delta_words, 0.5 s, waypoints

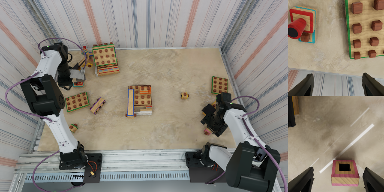R 330 808 265, 0 100 3, 69 2 -73, 58. L -430 740 497, -22 98 -4, 23 1 -97, 59. Camera 845, -1 87 49, 100 1 0

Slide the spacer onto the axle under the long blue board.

R left 1 down 13 near 11 tipnear 2 open 1 L open 1
